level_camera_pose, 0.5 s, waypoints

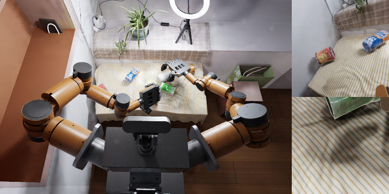R 189 1342 813, -27 93 -24, -1 -25 -97, 100, tips -94 -61 159, -139 -166 150, -116 -188 147, -37 -90 44, -19 -109 35. L -3 1228 586, -53 69 49, 52 -18 83, 118, tips -95 57 161, -154 182 141, -129 204 139, -37 91 42, -19 109 34. Camera 1391, 0 91 42, 100 -1 0
R547836453473593476499475403100t500500500i500500500m500500500r500500500l500500500 L499807396447569549552482583118t500500500i500500500m500500500r500500500l500500500

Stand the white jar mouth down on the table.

R547837454474593476499475403066t503496497i516519500m521526503 Lr500500501
